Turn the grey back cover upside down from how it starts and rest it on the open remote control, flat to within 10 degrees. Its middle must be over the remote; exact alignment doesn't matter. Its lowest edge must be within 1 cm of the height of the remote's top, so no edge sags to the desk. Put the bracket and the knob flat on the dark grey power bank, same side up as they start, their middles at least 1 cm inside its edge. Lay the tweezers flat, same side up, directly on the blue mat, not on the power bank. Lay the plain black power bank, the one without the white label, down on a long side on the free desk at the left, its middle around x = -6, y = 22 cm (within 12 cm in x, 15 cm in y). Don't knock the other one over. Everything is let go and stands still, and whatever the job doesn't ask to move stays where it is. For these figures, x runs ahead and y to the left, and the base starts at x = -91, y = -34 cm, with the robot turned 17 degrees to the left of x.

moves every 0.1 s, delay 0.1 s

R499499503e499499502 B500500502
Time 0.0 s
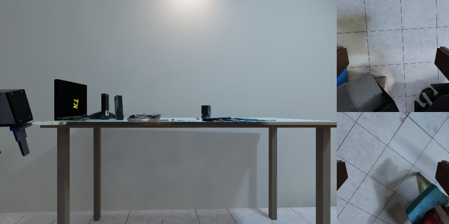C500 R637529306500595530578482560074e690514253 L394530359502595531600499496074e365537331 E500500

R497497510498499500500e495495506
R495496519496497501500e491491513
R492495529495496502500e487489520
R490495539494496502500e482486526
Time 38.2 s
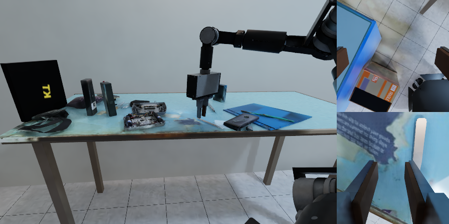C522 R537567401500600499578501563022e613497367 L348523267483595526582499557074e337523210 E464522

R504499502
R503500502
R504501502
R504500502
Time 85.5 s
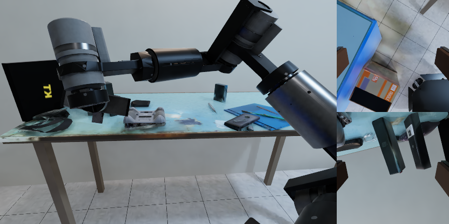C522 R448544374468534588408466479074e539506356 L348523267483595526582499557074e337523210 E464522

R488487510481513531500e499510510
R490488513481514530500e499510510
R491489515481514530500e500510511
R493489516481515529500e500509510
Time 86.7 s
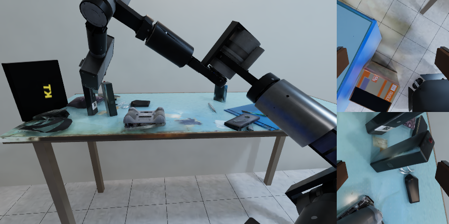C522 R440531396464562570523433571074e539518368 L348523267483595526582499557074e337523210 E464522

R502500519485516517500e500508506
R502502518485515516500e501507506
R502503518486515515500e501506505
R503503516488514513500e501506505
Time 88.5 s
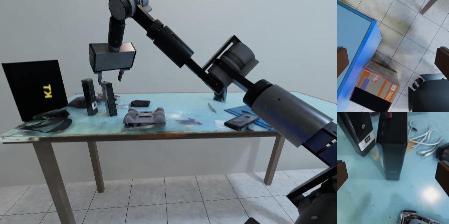C522 R442534414463574556580495559074e540525374 L348523267483595526582499557074e337523210 E464522

R495511507500502500500
R495511507500502500500
R495511507500502500500
R495510507500502500500
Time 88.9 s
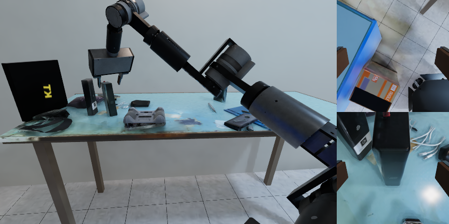C522 R440538417464574557582496557074e538527374 L348523267483595526582499557074e337523210 E464522

R495510507500502500500
R495510507
R495510508
R496510508
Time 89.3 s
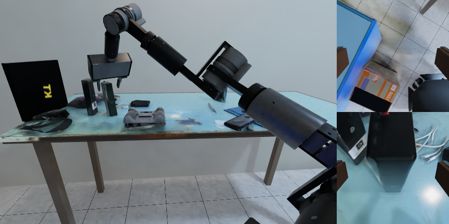C522 R437542420465574558583496555074e536529374 L348523267483595526582499557074e337523210 E464522

R496511507
R495511507
R496508506
R497507505
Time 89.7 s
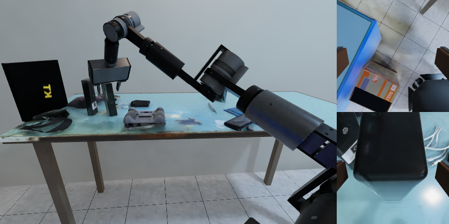C522 R435547423465574558583496555074e535531374 L348523267483595526582499557074e337523210 E464522

R497508505
R498506504
R499503503
R500502501500500499460
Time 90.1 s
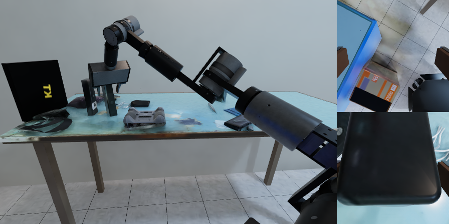C522 R434549425465574558583496555074e534533374 L348523267483595526582499557074e337523210 E464522

R500501500500500499460
R499500500500500500473
R500500500500500500486
R500500500500500500489
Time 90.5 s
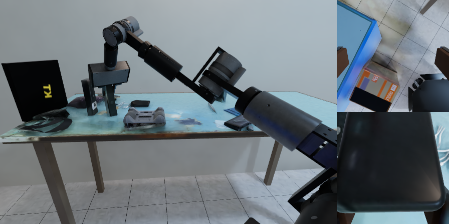C522 R434550425466574558583495555036e534532374 L348523267483595526582499557074e337523210 E464522

R500500500500500500489
R500500500500500500489
R500496500
R500493500
R503491497
R507490495
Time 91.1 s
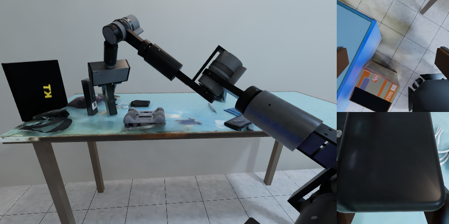C522 R435548425466574558583495555036e534531373 L348523267483595526582499557074e337523210 E464522

R508490495
R508490495
R508490495
R507491495
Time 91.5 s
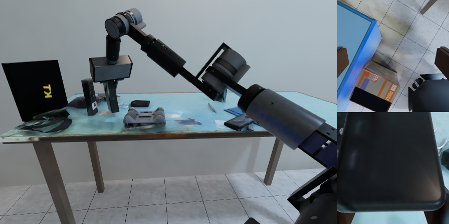C522 R438544423466574558583495555036e536530374 L348523267483595526582499557074e337523210 E464522

R503495498
hold
hold
hold
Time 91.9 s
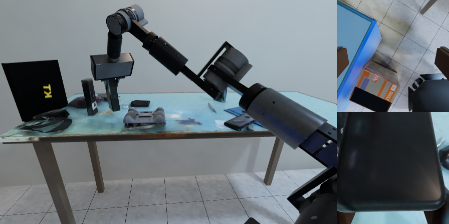C522 R439542422466574558583495555036e537529374 L348523267483595526582499557074e337523210 E464522

R500500500507484488490
R500500500514469475490
R501500500515466473490
R500499500515466473490
R500499501516466473490
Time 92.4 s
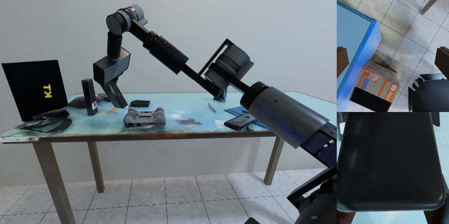C522 R439542422466575557542457580035e538527374 L348523267483595526582499557074e337523210 E464522

R500500500516466473490
R501500500516466473490
R501500500515466473490
R500500500515466473490
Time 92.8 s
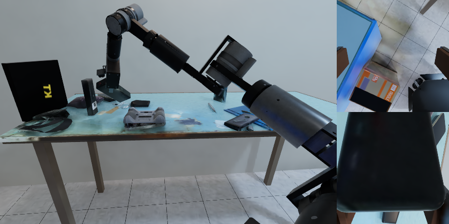C522 R439542422466574558474434570035e539525373 L348523267483595526582499557074e337523210 E464522

R500499500515466473490
R500499501516466473490
R500500500516466473490
R501500500515466473490
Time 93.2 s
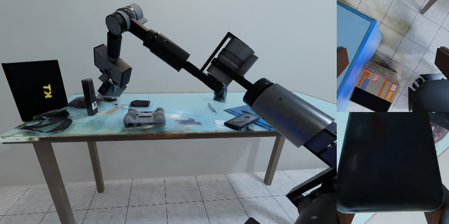C522 R439542422466574558419446523035e540523373 L348523267483595526582499557074e337523210 E464522

R500500500515466473490
R500500500508482486490
R500500500501497498490
hold
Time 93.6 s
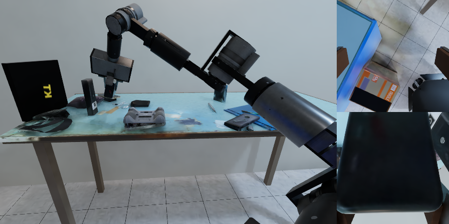C522 R439542422466574558406471483035e540522372 L348523267483595526582499557074e337523210 E464522

hold
hold
R497512483501502495490e488500491
R493534445506507482490e461501468
R494542420511511476490e443503448
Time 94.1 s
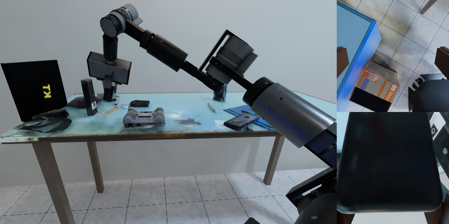C522 R440547415475576561403479486035e536523369 L348523267483595526583499556074e337523210 E464522

R497528434511508483490e457504456
R498509473506502494490e483502481
R499501496
hold
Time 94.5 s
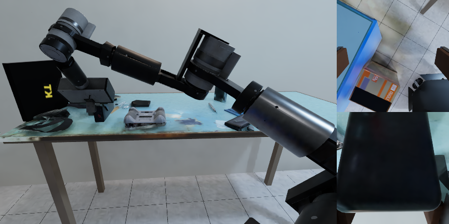C522 R438557394495571571400500493035e522524355 L348523267483595526582499557074e337523210 E464522

hold
hold
R500506500
R500512501499501499490
R500513501
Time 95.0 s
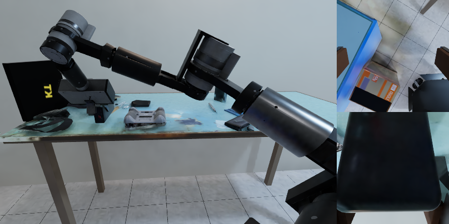C522 R438558395496571570400500494035e522524356 L348523267483595526582499557074e337523210 E464522

R500512500
R500511500
R500510500
R500507501
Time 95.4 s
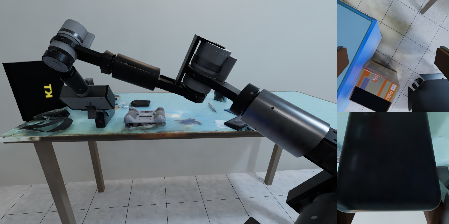C522 R438563395496571570400501494035e522527357 L348523267483595526582499557074e337523210 E464522

R500505501
R500503500500500500518
R500501500500500500518
R500500500500500500506
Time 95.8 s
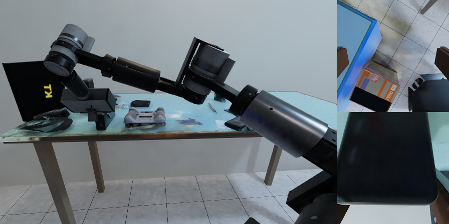C522 R438565395496571570400501494049e522528358 L348523267483595526582499557074e337523210 E464522

hold
hold
hold
R500495497500500500514
R500490494500500500514
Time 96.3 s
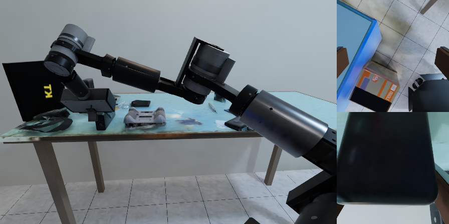C522 R438565395496571570400501494057e522527358 L348523267483595526582499557074e337523210 E464522

R500488492
R500488492
R500490494
R500489497500500500509
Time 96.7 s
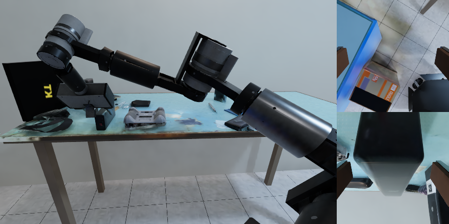C522 R439560392497571570400500495065e521525355 L348523267483595526582499557074e337523210 E464522

R500486499500500500509
R500486500
R500486500e498498495
R500486499
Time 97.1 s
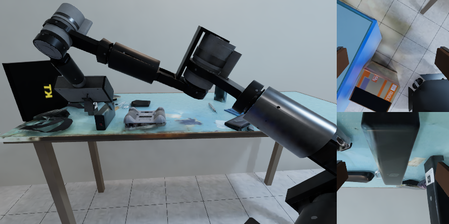C522 R439554392497571570400501495074e521522353 L348523267483595526582499557074e337523210 E464522

R499487499
R499488499
R500494499
hold
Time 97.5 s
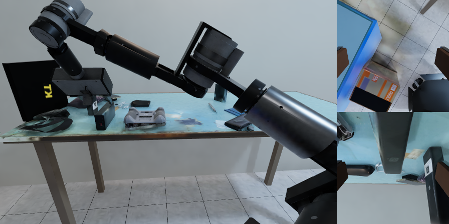C522 R439549391497571570400500495074e520521350 L348523267483595526582499557074e337523210 E464522

hold
hold
hold
hold
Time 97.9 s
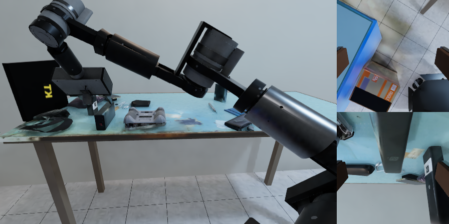C522 R439549391497571570400500495074e521521350 L348523267483595526582499557074e337523210 E464522

hold
hold
hold
hold
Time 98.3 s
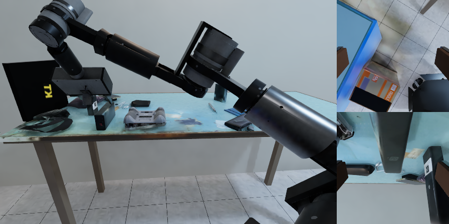C522 R439549391497571570400500495074e521521350 L348523267483595526582499557074e337523210 E464522

hold
hold
hold
hold
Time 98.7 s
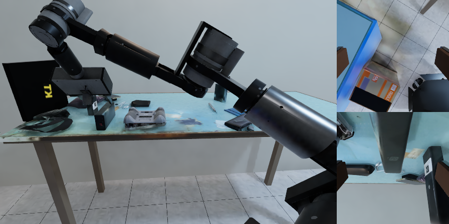C522 R439549391497571570400500495074e521521350 L348523267483595526582499557074e337523210 E464522

done
